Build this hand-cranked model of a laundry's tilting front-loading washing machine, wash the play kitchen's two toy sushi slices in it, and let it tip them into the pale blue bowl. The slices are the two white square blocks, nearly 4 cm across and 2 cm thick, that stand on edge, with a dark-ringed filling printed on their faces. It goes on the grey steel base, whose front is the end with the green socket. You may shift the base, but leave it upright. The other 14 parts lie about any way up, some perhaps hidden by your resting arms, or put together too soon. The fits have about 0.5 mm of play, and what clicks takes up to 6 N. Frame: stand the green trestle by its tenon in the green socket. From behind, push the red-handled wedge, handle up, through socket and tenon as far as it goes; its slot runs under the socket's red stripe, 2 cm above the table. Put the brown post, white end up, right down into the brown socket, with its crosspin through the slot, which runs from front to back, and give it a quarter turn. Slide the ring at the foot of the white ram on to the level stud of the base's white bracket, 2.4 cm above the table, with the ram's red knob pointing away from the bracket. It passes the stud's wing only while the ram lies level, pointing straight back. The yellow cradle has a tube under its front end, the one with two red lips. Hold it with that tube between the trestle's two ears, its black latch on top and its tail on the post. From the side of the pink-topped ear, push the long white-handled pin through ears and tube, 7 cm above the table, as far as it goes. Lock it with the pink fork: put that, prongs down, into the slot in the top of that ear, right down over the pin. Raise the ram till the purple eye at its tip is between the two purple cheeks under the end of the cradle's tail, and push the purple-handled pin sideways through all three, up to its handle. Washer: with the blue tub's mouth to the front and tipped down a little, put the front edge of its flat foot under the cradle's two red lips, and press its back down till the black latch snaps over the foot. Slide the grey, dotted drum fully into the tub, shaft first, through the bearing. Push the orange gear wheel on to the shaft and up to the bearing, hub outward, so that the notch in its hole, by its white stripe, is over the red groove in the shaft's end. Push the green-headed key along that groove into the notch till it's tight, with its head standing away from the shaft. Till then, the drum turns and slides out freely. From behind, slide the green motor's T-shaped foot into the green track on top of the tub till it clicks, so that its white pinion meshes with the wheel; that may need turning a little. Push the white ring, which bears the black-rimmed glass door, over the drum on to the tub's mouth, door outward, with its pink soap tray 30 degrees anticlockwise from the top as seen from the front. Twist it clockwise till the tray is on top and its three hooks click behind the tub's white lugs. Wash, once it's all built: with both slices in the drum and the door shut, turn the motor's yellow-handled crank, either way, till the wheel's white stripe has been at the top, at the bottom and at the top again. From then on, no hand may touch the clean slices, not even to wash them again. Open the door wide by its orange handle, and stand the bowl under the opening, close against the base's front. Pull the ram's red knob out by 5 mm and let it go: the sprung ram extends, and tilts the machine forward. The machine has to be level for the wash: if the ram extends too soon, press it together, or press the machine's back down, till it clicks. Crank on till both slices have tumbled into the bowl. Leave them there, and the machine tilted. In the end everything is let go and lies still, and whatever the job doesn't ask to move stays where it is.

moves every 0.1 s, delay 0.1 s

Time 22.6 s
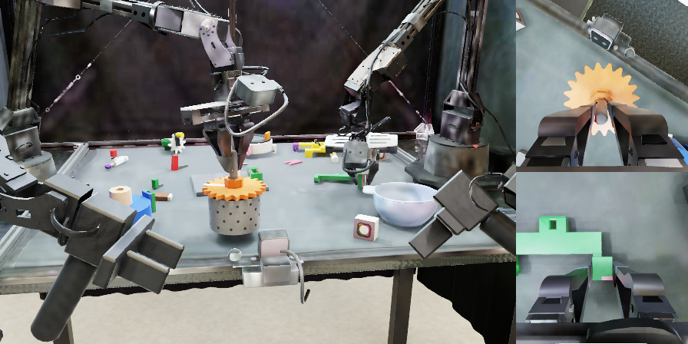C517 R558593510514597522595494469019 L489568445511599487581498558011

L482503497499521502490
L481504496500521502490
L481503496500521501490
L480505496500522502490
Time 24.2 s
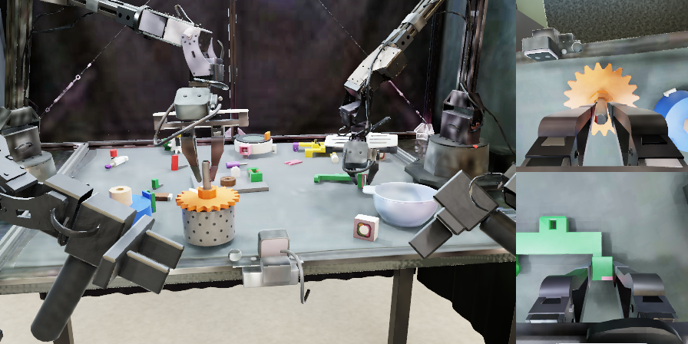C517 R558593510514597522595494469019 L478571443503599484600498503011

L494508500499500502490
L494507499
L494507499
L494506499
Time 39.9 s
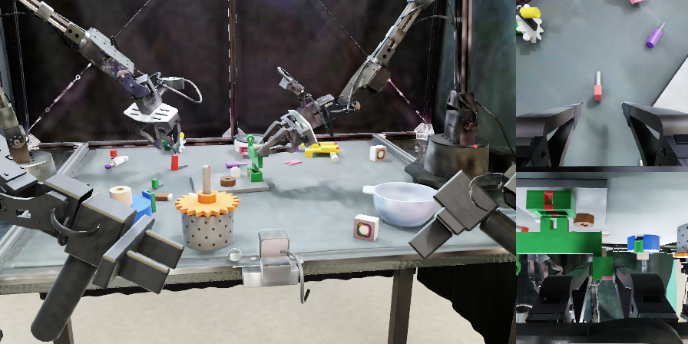C517 R500573505411541481521500402019 L447583539531586541420501560044

R496495502
R496494502
R496495502
R497496502
R496495502
R496494502
R497496502
R497496502
R496495502
R496494502
R496495502
R496495502
R496495502
R496495502
R496495502
R497496501
R498497501
R499497501
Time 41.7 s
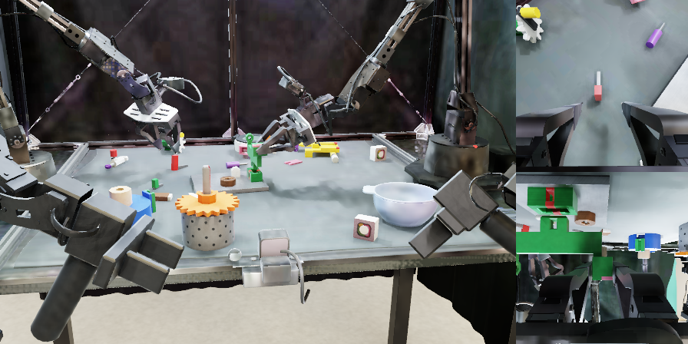C517 R500572506410540481521500402019 L447583539531586541420501560044

R499498501
hold
R499498500
R499498500
hold
hold
R499498500
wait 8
R502501500
R504503499500500499490
R504507499
R504511499
R504512499
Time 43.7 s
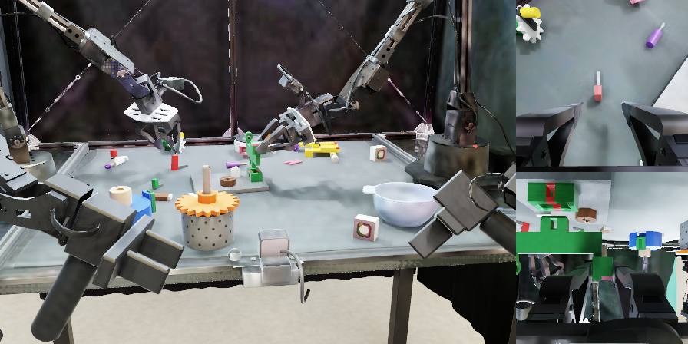C517 R499572506410539481521501402019 L447583539531586541420501560044

R505514499500500497490
R505514499500500497490
R505514499
R505514499
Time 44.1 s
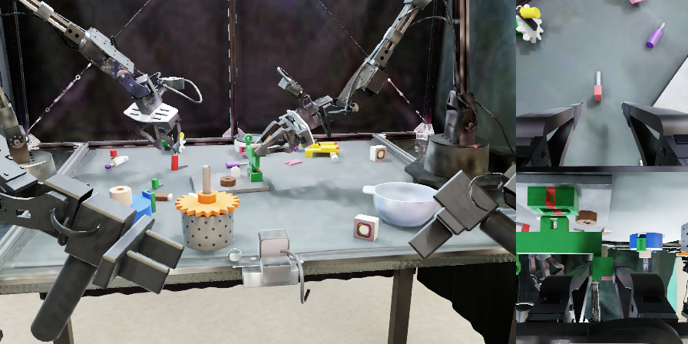C517 R499573506410538481520501402019 L447583539531586541420501560044

R505511498
R505507498500499498490
R504506498
R505507499
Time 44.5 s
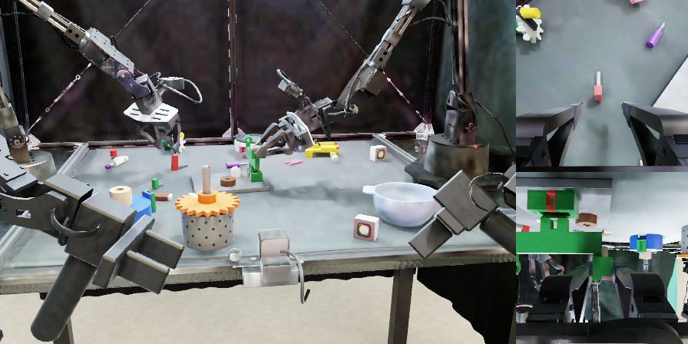C517 R499574506410538481521501402019 L447583539531586541420501560044

R505507500
R505507500
R505507499
R505507499
R505507499
R505507499
R505507499
R505507499
R505507499
R505507499
R505507499
R504506499
R505507499
R504506499
R504506499
R504506499
R503506499
R504506499
R503505499
R503506499
R504506499
R503505499
R503506499
R503501499
R503498499
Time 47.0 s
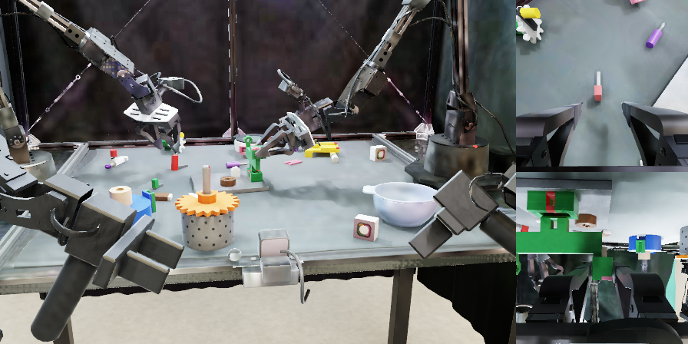C517 R499574506410539481521501402019 L447583539531586541420501560044

R503498500
R503500499
R502501500
R502502500
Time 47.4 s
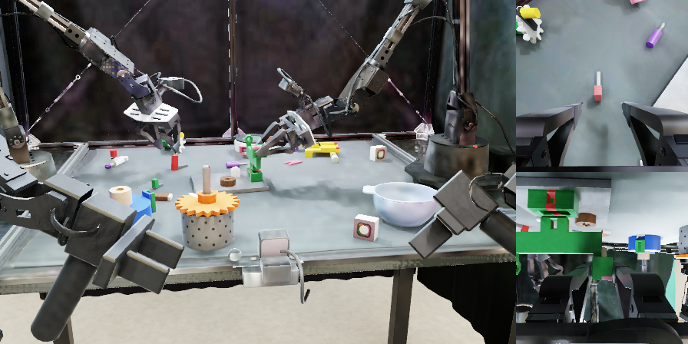C517 R500573506410539481521501402019 L447583539531586541420501560044

R502502500
R502502500
R502502500
R502502500
R502502500
R502502500
R502502500
R502502500
R502501500
R502501500
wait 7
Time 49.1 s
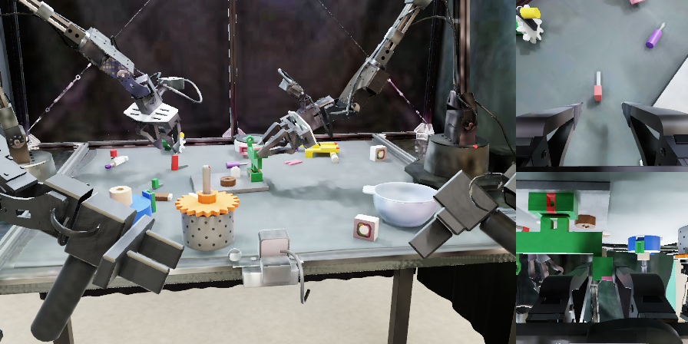C517 R500574506410540481521501402019 L447583539531586541420501560044

R498496500500500501490
R497492500
R500494498
R502498496
R501500496
R500501496
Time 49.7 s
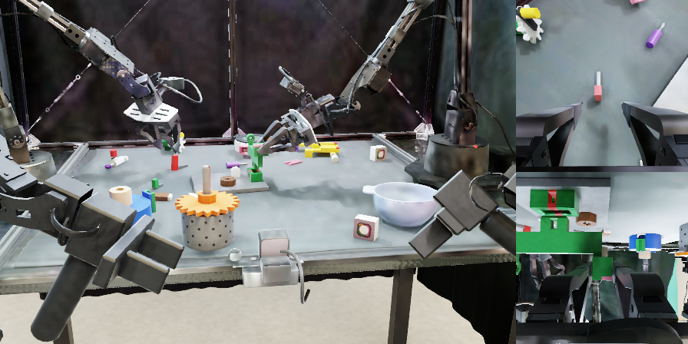C517 R500573506410540482520500402019 L447583539531586541420501560044

R500504495501499500490
R501507496
R501509495501499499490
R501510495
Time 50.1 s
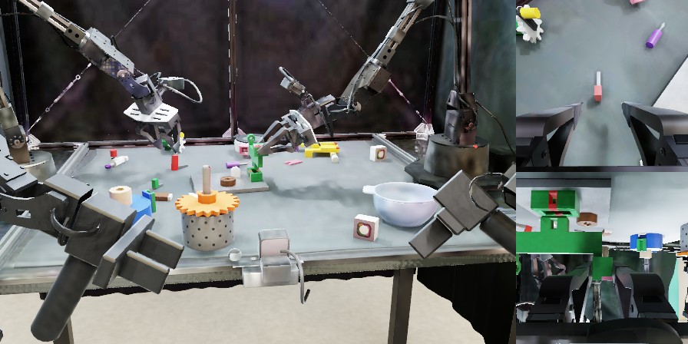C517 R500573507410539482519500402019 L447583539531586541420501560044

R501509495
R501508495
R501508496
R500506495
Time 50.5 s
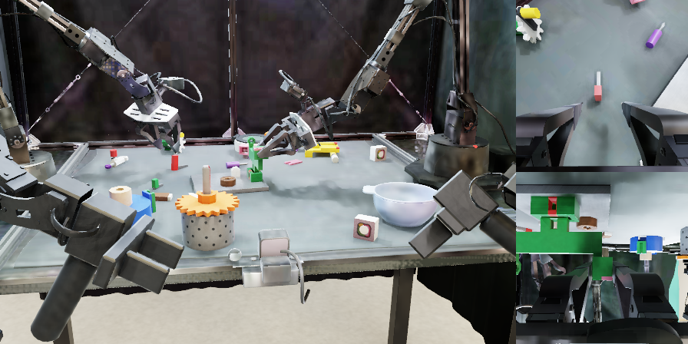C517 R500574506410539482519500402019 L447583539531586541420501560044

R500504495
R500503495
R500504496
R500503496
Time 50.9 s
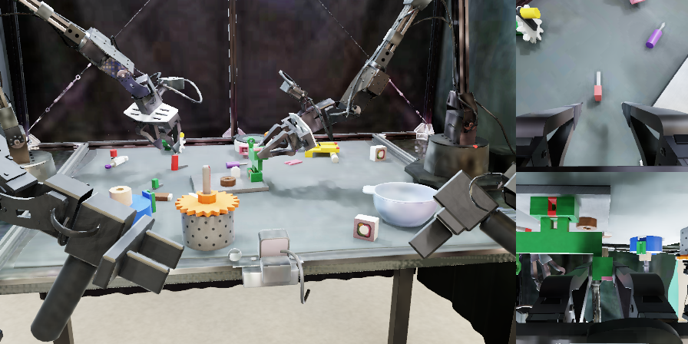C517 R500575506410539482520501402019 L447583539531586541420501560044

R500503496
R500504496
R500503496
R500504496
R500504496
R500504496
R500504496
R500504495
R500504496
R500504496
R500503496
R500504496
R499502498
R498500499499499499490
R498501501
R498502503499500498490
R499506502499500497490
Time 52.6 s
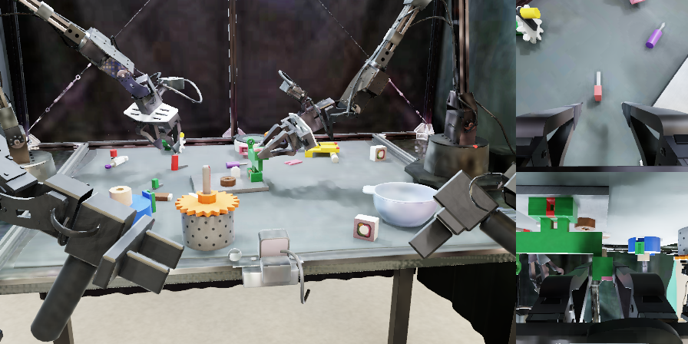C517 R500575506410540481521500402019 L447583539531586541420501560044

R500509502
R501511502
R502513502500501497490
R502513501500501497490
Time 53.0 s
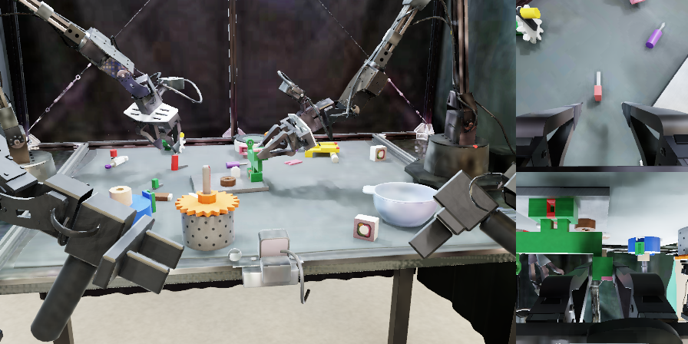C517 R500575506411540480521499402019 L447583539531586541420501560044

R501511500
R501510500
R501510499
R500509499
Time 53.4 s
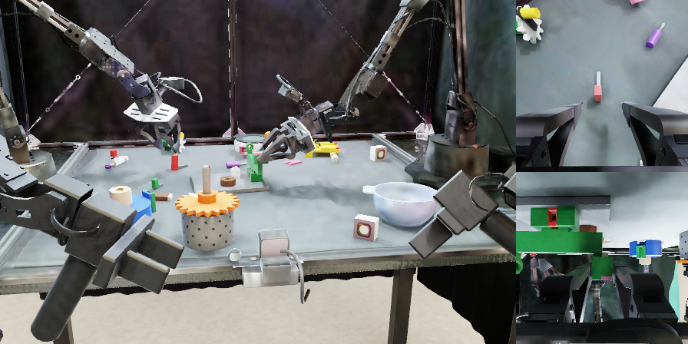C517 R500577507411541481520498402019 L447583539531586541420501560044

R499509499
R499506499501499500490
R499504499
R500503499
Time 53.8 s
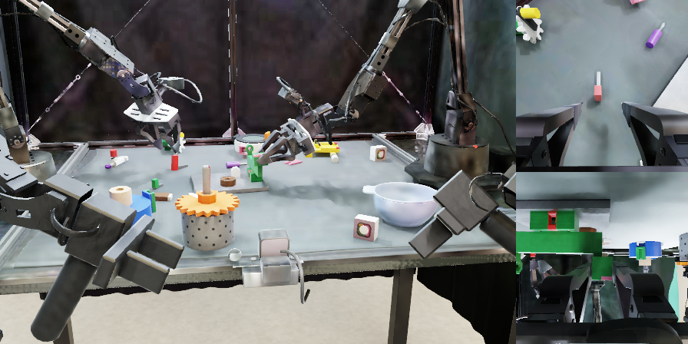C517 R500578507411541481520498402019 L447583539531586541420501560044

R500504500
R500504500
R500504500
R499503500
R500504500
R500503500
R500503500
R500503500
R500503500
R500504500
R500503500
R500503500
R500502500
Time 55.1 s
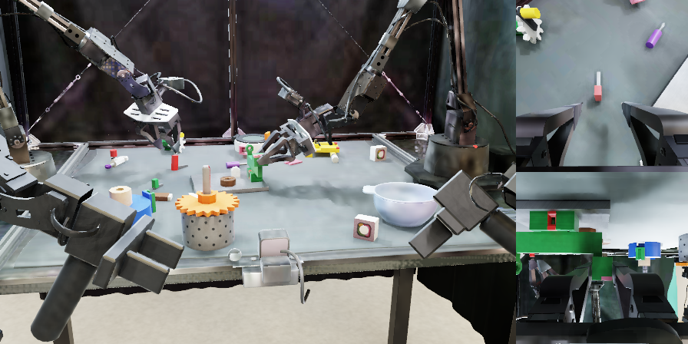C517 R500578507411541481521499402019 L447583539531586541420501560044

R500504500500500499514
R500505500500500499514
R500503500500501499512
R499498500
R499497500
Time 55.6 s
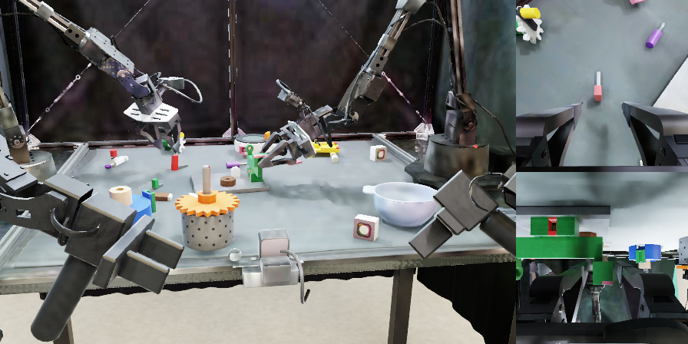C517 R500580507411542481520499402032 L447583539531586541420501560044

R499497499
R499496498
R499496498
R499496498
R499496498
R499496498
R499496498
R498496498
R498496498
R498497500
R499497499
R499497499
R499497499
R499497499 L501506501
R499497499 L500513504
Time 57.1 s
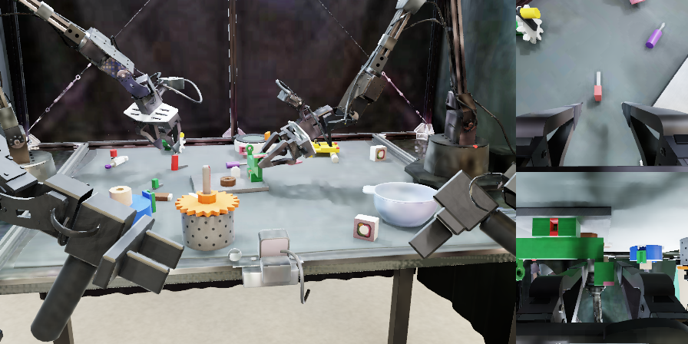C517 R500580507411543482520499402032 L447584539532586541420501560044

R499497500 L502515505
R499499499 L502514507
R499499499 L501514506
L502511506
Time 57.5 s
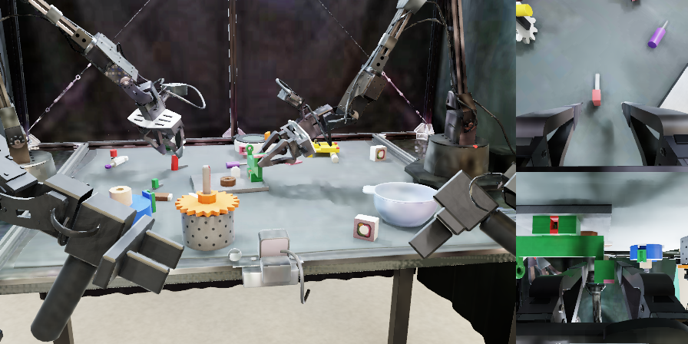C517 R500579507411542482520499402032 L448588540532586540421501561044

L502509506
L502508505
L503506505
L502504505
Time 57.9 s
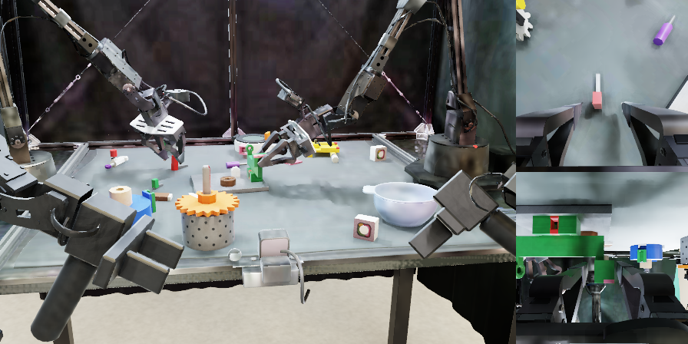C517 R500579507411542482520499402032 L449592542531586540421500561044

L502503504
L501503504
L500502503
L499501502
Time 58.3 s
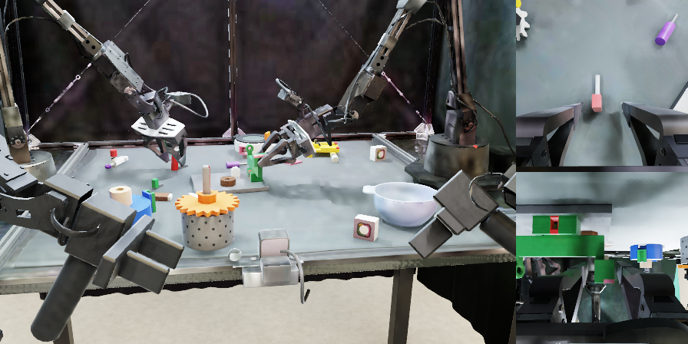C517 R500579507411542482520499402032 L449593542531586540421500561044

hold
hold
hold
hold
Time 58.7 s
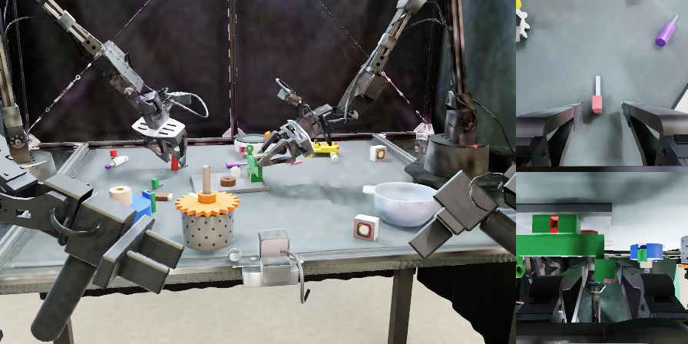C517 R500579507411542482520499402032 L450593543532586540421501561044

L499500500500499500460
L499500500500499500460
L499500500500499500470
L499500500500500500490
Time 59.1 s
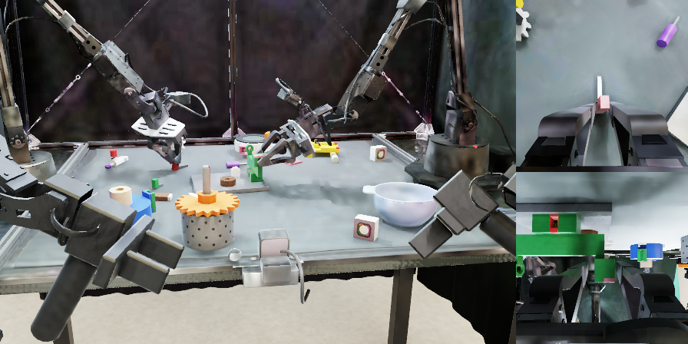C517 R500579507411542482520499402032 L450593543532586541420501560010

L499500500500500500492
L499500499500500500492
L499500499500500500492
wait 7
R509493502 L500487500
R519486503500500501500 L501473500
R526484500498500497500 L511466494501505497492
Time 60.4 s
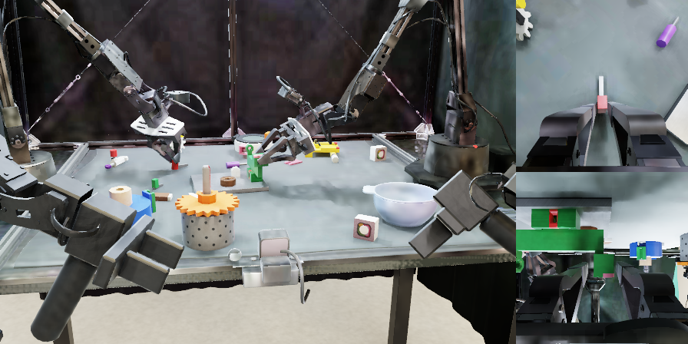C517 R501577507411541481520500402032 L449591542531586540420501560009

R529487498496500492500 L523464487502511494492
R522494499497500492500 L522473487501510494492
R519498493498501489500 L526478483501512494492
R518500487497502484500 L531479480502515494492
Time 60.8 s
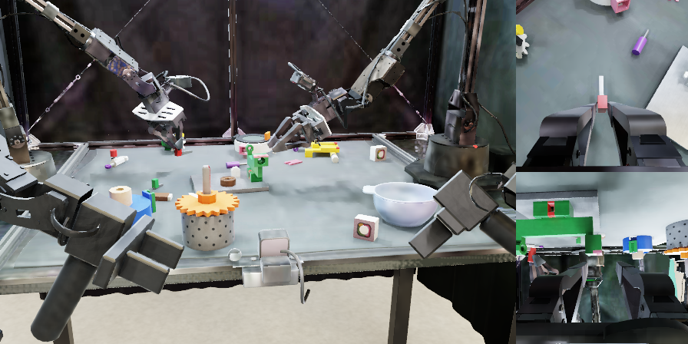C517 R509571506414547480520494402032 L453581538538584538427503568009

R514501487498501487500 L527483483502513495492
R513499486501502488500 L529486481502514495492
R514497486502504487500 L533488478502517495492
R510497487502503490500 L528490482502513496492
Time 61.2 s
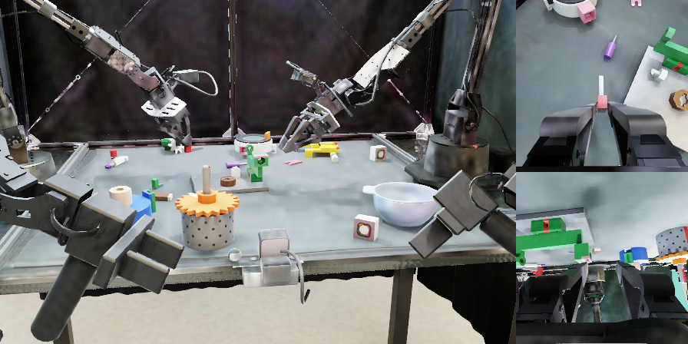C517 R514571501421559481515489402032 L460578532547582532438504579009

R510496487503503491500 L529494481501513497492
R511496487503505490500 L532497478502516498492
R511494483504506492500 L535499475502517498492
R510493483504506494500 L535501474502516498492
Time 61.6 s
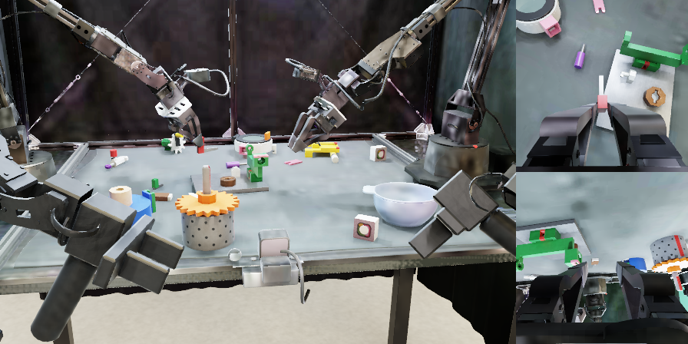C517 R519569496428568487509490401032 L468577525553581525453503588009

R508493487506504497500 L532502477501514498492
R507494489506504498500 L530503479501513498492
R505498492505504498500 L525505483501511498492
R503500493505503498500 L522507486501509498492
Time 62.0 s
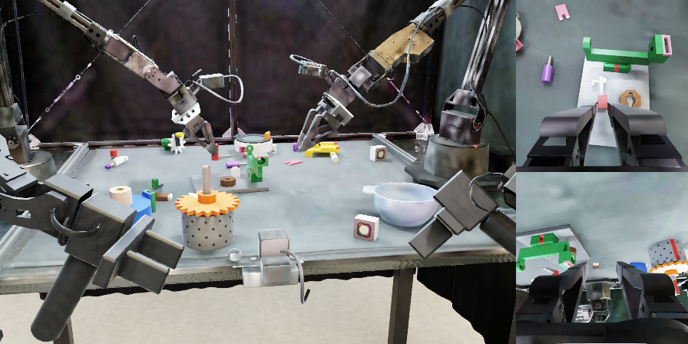C517 R522567491431572495502495400032 L477580518557580517469502595009

R501501496503502499500 L517503491501505498492
R501502498502502499500 L511504494501503499492
R500502498 L508505497
R500501498502501499500 L507507497
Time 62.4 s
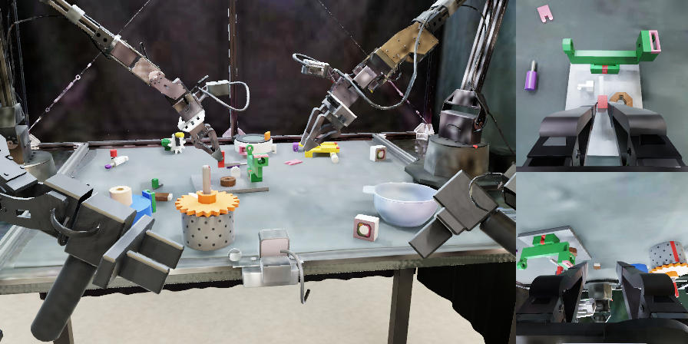C517 R523566490431573498500497400032 L480583515558580515474501597009

R499501498 L505505497
R499501499 L503507498
R499501500 L503508498
L502507498
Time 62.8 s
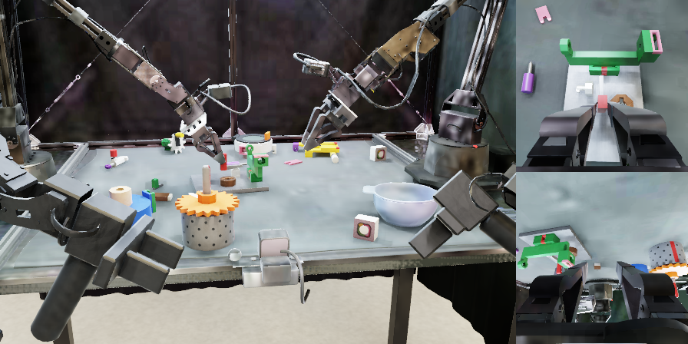C517 R524566489432573499499498400032 L481585515559580515474501597009

L501506498
R498501500501500500500 L502506498
L502504498
L503501498
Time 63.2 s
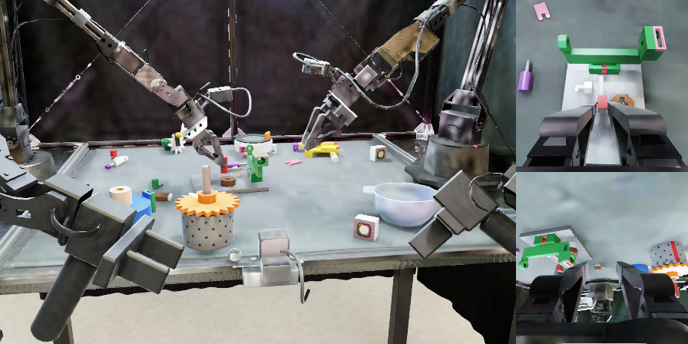C517 R524566489432573500499498400032 L481586515559580515474501597009

L503500498
L503500498
L503500498
L504499498
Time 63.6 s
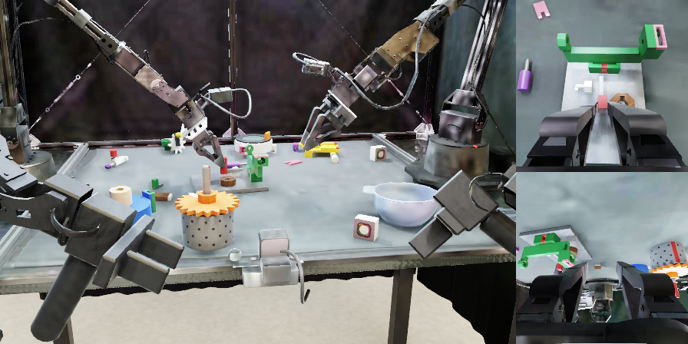C517 R523566489432573500499499400032 L481586515558580515474501597009

L504499498
L504499498
L504499498
L504499498
L504499499
L504499499
L504498499
L504498499
L504498499
L504498499
L504498499
L504498499
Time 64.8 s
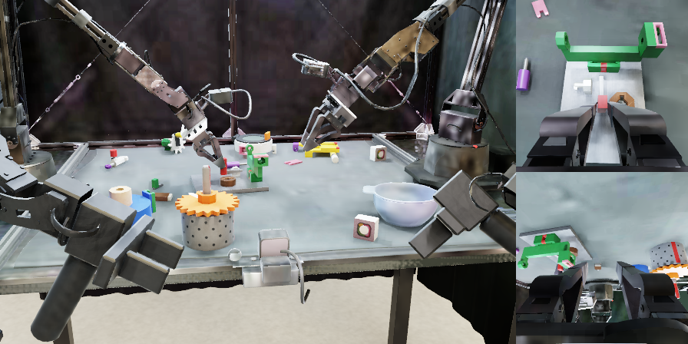C517 R523566489432573500499499400032 L481587515558580514474501597009

L503498499
L502498500
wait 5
L501504500500500499492
L501507500
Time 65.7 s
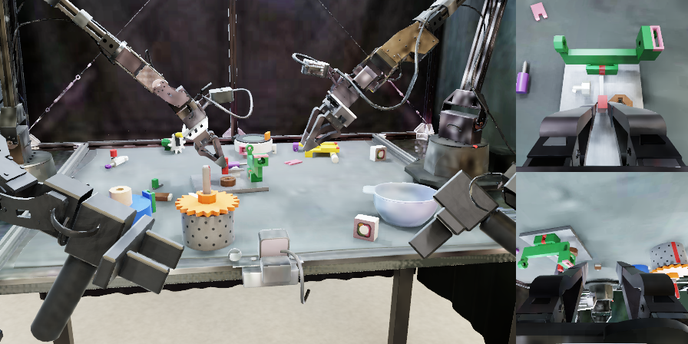C517 R523566489432573500499499400032 L482586515559580514475501597009

L500510500
L499510499500499499492
L499511499
L498510499
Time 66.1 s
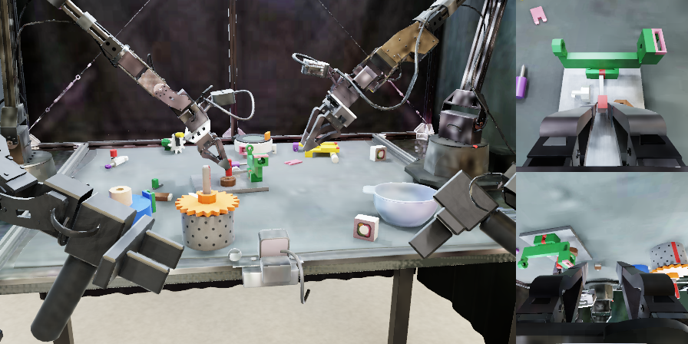C517 R523566489432573500499499400032 L484588515561578515475501597009

L496511498
L496507499
L497503499499499500492
L496503499
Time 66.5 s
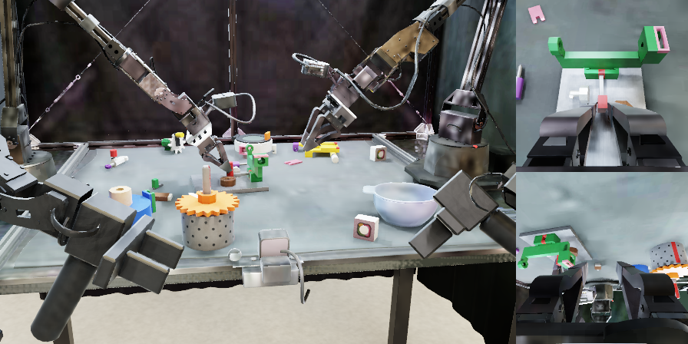C517 R523566489432573500499499400032 L484589515561578515475501597009

L496503499
L496504499
L496504499
L496504499
